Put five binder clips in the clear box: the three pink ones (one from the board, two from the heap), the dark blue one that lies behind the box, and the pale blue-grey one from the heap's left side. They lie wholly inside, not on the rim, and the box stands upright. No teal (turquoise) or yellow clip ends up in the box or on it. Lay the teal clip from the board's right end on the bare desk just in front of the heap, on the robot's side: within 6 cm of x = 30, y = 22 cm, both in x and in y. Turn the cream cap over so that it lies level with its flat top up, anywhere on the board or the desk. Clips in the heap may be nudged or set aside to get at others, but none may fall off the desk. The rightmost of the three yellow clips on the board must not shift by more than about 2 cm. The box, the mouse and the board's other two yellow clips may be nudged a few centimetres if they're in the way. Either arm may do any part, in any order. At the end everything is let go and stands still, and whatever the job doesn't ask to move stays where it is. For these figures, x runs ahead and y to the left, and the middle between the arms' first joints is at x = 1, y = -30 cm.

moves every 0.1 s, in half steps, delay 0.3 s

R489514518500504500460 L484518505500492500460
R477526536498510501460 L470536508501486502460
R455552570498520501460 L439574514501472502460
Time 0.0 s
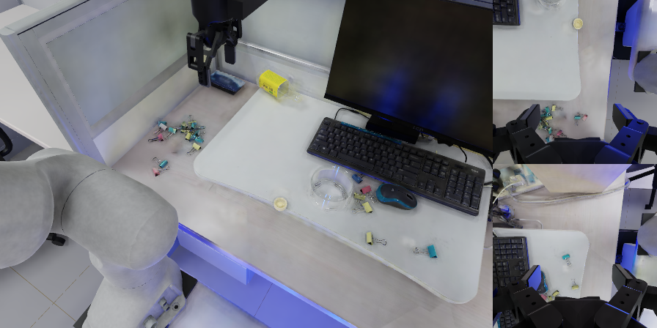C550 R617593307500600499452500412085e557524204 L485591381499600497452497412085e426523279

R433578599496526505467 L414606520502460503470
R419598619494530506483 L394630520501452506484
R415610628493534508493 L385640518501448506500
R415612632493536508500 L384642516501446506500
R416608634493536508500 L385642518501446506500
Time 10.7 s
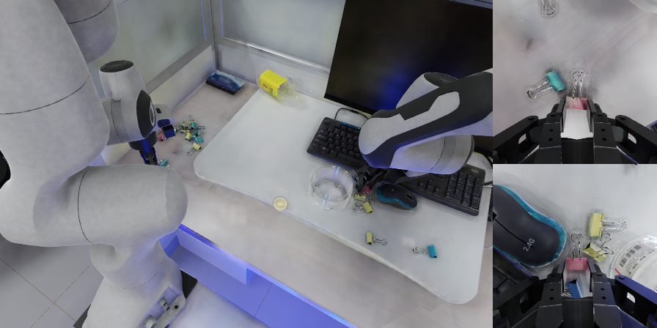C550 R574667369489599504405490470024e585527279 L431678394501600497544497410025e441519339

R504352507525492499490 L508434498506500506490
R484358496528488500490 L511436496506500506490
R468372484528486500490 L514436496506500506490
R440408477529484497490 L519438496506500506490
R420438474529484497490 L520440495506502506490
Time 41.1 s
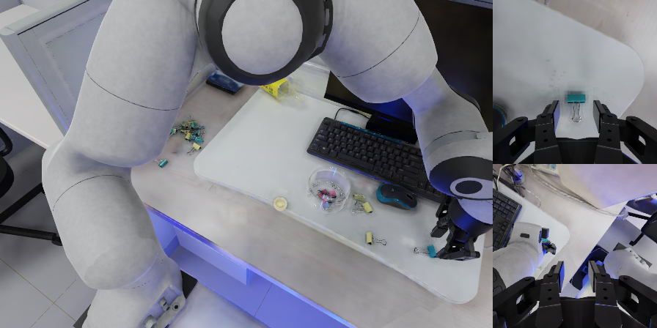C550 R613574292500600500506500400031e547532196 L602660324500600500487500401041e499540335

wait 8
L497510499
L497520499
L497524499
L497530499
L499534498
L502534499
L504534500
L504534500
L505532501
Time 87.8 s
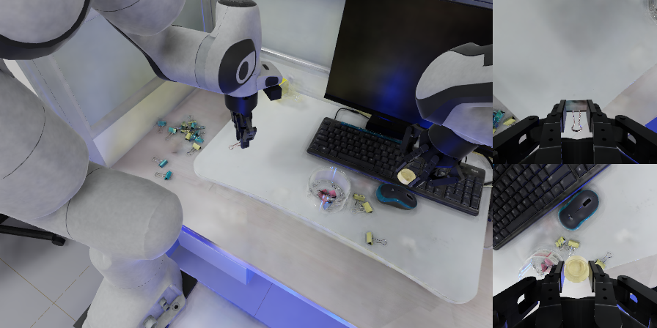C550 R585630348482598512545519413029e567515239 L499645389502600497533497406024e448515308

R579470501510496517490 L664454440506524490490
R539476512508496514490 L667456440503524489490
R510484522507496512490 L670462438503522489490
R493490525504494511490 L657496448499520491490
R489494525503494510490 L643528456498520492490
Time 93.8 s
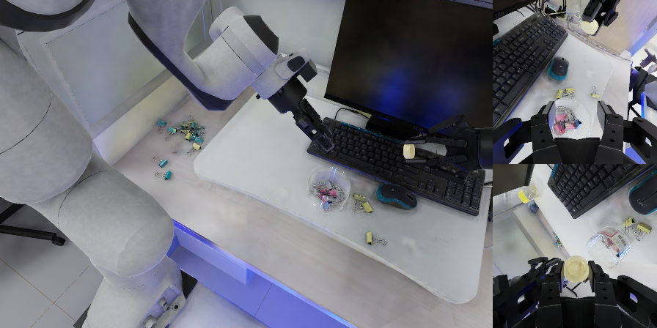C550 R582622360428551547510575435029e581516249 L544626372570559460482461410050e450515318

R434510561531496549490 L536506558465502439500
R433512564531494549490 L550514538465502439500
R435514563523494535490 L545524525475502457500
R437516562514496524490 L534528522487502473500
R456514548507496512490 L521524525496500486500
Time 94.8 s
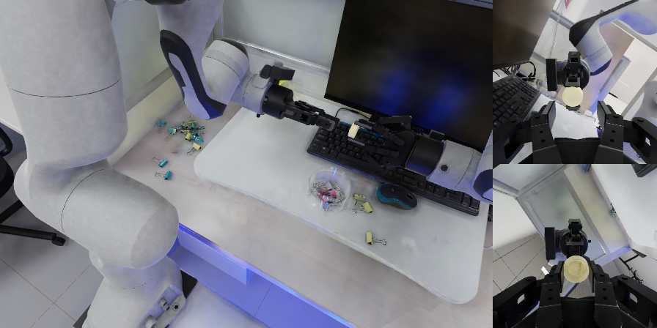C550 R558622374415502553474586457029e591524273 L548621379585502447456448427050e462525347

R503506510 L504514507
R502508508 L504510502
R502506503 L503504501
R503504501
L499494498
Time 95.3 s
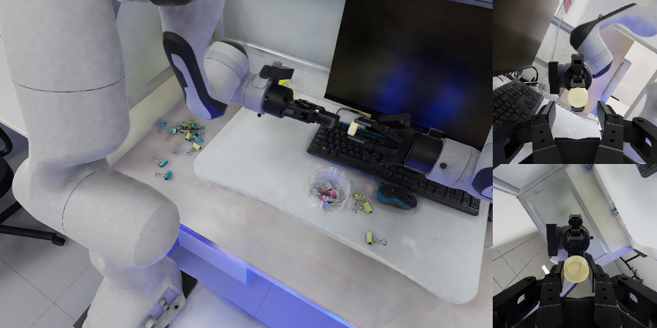C550 R558621375415501553474587457029e591525274 L549622382586500448455450426050e462526350

R501496497 L498494497
R500496496 L498494497
R498496497 L498494497
R497496495 L498496497
R497498495 L498496497
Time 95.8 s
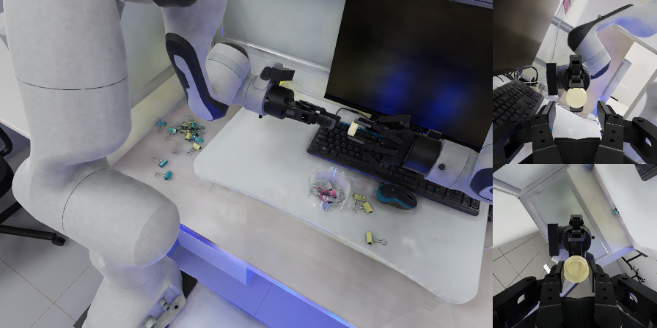C550 R558623376415499553473587458029e592526276 L549623382585499448455450426050e463527351

R500498496 L498496497
R500498496 L498496497
R500498496 L498496497
R500498496 L498496497
R500498496 L498496497
R500498496 L497498495
R500498496 L497500495
R500498496 L498502497
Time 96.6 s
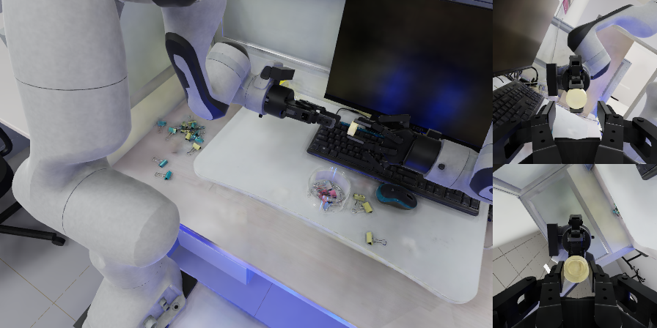C550 R558623376415499553473587458029e592526276 L549622382585499448454451426050e463527351

hold
hold
hold
R499502498
hold
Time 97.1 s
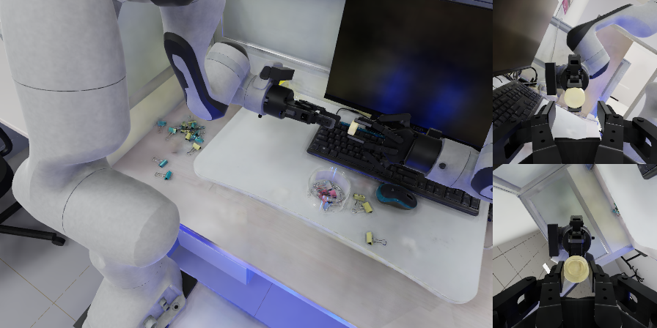C550 R558622376415499552474587458029e592526275 L549622381585499448455450426050e463527350

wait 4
L509502495
L519504489
L527504482
L534504478
L528502481
L527502482
L524502486
L522500487
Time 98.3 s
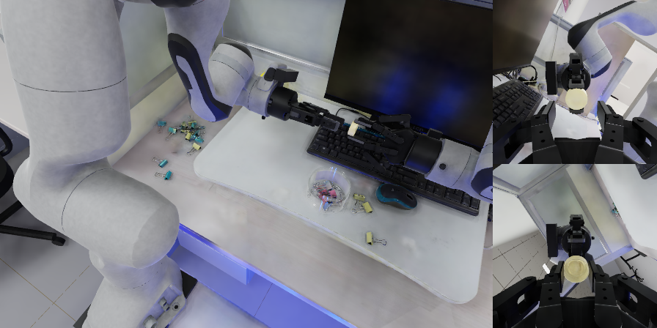C550 R558622376415500552474587458029e592526275 L552623380585500448455450426050e464527350

L517500490
L517500490
L517500490
L521500488
L520500486
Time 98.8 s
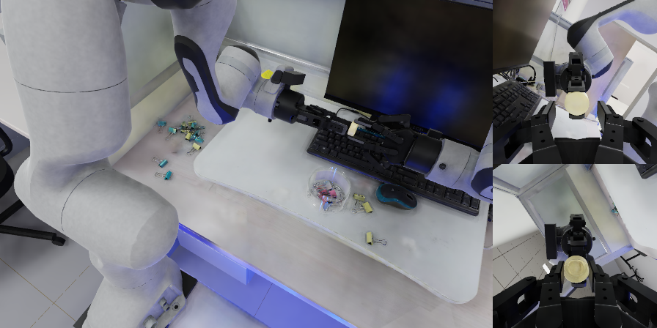C550 R558622376415500552474587458029e592526275 L555623377585500447454450426050e465527349

L516500488
L511500491
L507500496
L505500497
L505500497
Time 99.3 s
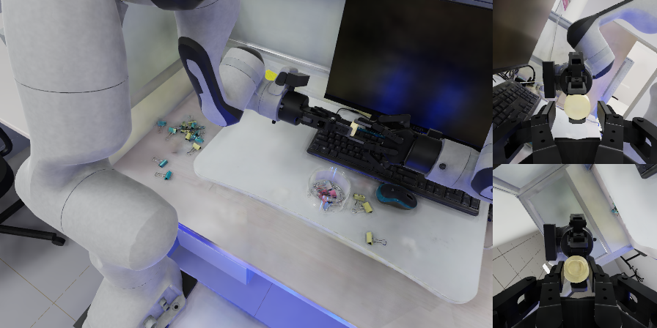C550 R558622376415500552474587458029e592526275 L557623376585500447454450426050e466527349

L503500498
hold
hold
hold
hold
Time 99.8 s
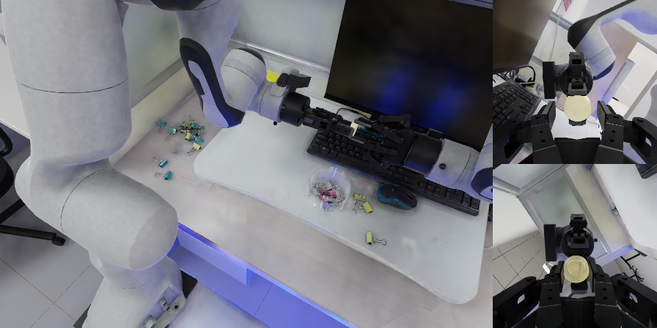C550 R558622376415500552474587458029e592526275 L558623376585500448455450426050e466527348

L498500501500500500460
L498500501500500500460
L498500501500500500460
L498500501500500500464
L500500500500500500472
L500500500500500500472
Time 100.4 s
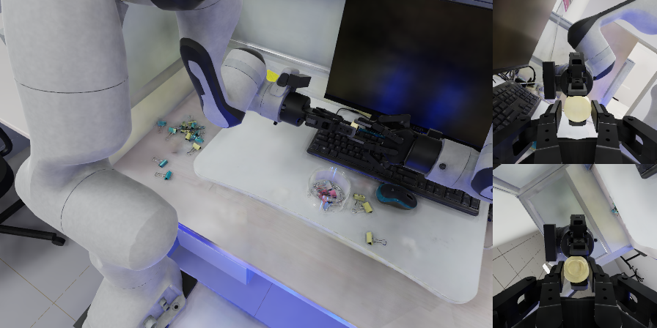C550 R558622376415500552474587458029e592526275 L559623375585500448455450426032e466527348

L498500501500500500472
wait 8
R500500500500500500517
R500500500500500500517
R500500500500500500517
R500500500500500500510
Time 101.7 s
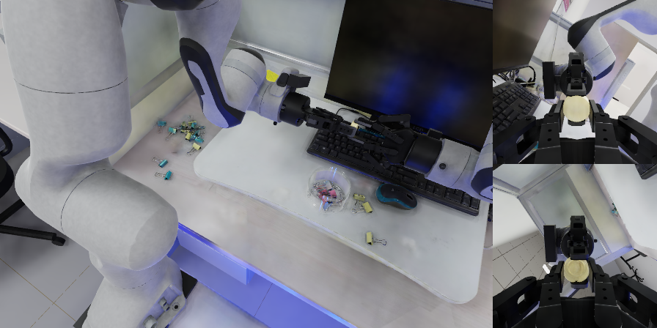C550 R558622376415500552474587457029e592526275 L558623375586500448455450426028e466527348

R514500492
R528500484
R548500472497502495500 L494500501
R565500460492502491500 L483500507
R576500444480504477500 L468500516506500506490
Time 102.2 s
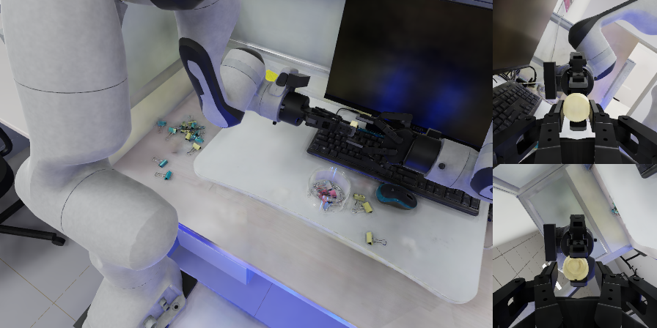C550 R558622376415500552474587457046e592526275 L558623376586500449456450426028e466527348

R582498434469504462500 L454500524511502515490
R581494428463506452500 L443502529519502528490
R576484424460508447500 L437502532524502542490
R570478418459508445500 L437500527526500549490
R568478414459508445500 L437500523528500553490
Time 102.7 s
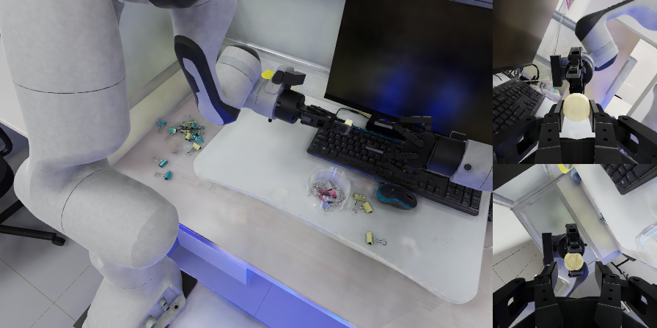C550 R569624371417514554482584449046e590522268 L555624379586504449457451424028e464526347

R564478412460508447500 L438506517528500553490
R561480414460508447500 L441514513528500553490
R558480413460508447500 L443524510528500553490
R558480416459508445500 L446530506528500553490
R558480416459508445500 L449536504528500553490
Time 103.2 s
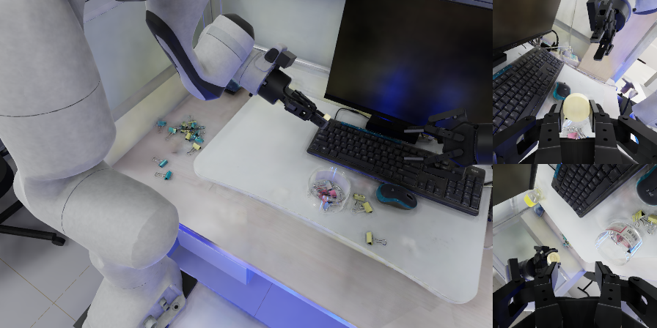C550 R583619360431554548505570429046e579515246 L543626386579539453472455415028e457519336

R562478416459510445500 L450538501530500552490
R565478416459510445500 L452540500530500552490
R566478415459510445500 L453540499530500552490
R564478415457508446500 L458544499530500552490
R566474415457508446500 L461546500529500550490
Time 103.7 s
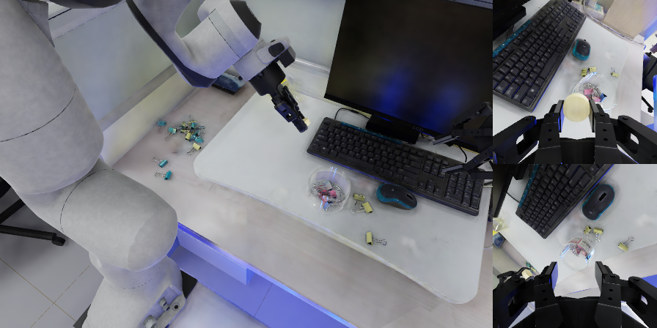C550 R592613347457584532520544412046e567515230 L532632389560572465486466407028e452516325

R564472423459506450500 L467550498529500550490
R561470430461506453500 L471554498529500550490
R546478452472504468500 L477556500531498549490
R533488469482502481500 L483560498531498549490
R524494482490502490500 L491568501524500542490
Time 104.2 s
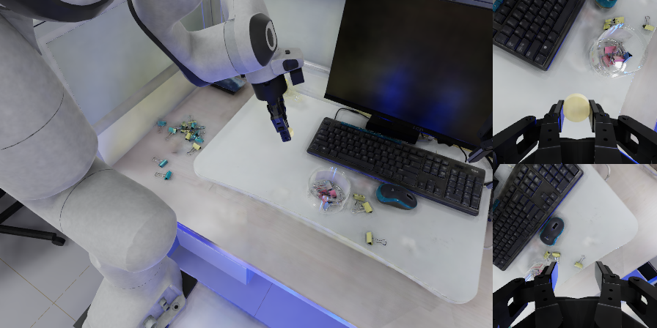C550 R602608333489599510524513404046e557518223 L523642391531593482494482402028e452515320

R521498485492500493500 L498578501518500531490
R521498488493500495500 L506580506508500518490
R520498486493500495500 L507582508503498510490
R516496491494500497500 L509574508
R510496497 L509564508
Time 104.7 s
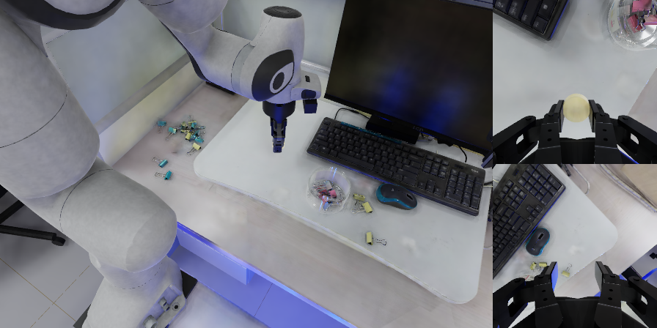C550 R605607329498600503523504403046e553519223 L518650390504600500497500400028e455516321

R503498501 L507558508
L508552509
L506552510
L505552509
L503544510
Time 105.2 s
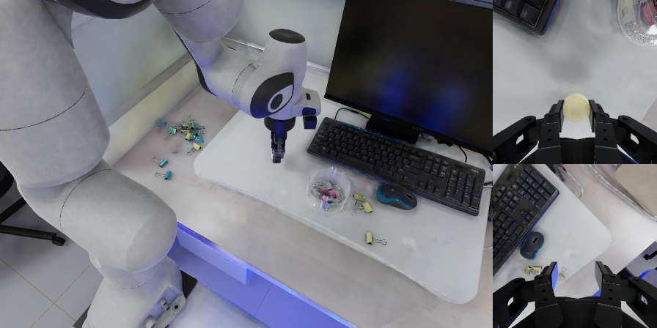C550 R607606328500600501523500403046e553519223 L519660390501600501497501400028e460518328

L503536510
L504528511
L504522511
L504518511
L504518511
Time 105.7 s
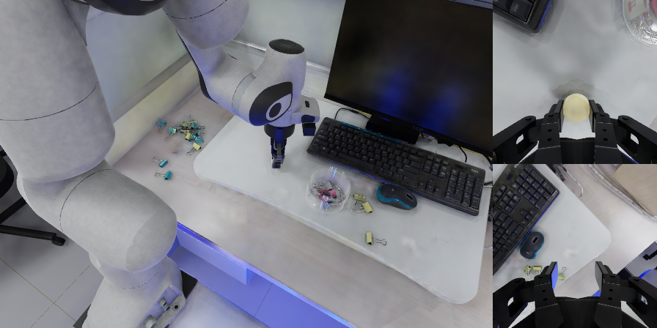C550 R607606328500600500523500403046e553519223 L519665390501600501497501400028e462519332

L506518510
L508514509
L508510507
L506504503
L504498500
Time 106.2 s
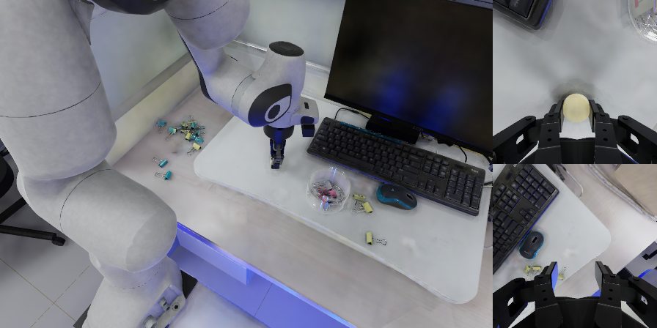C550 R607606328500600500523500403046e553519224 L518666390501600501497501400028e463520333

L501496497
L500494496
L500496496
L500496496
L498496497
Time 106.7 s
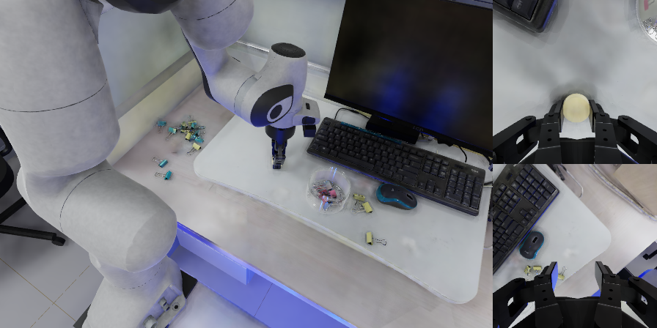C550 R607606328500600500523500403046e553519224 L520668391500600500498500400028e464521336

L496496498
L496496498
L496496498
L496496498
L496496498
L496496498
L496496498
L496496498
L496496498
L496496498500500500520
L496496498500500500520
L499496498500500500520
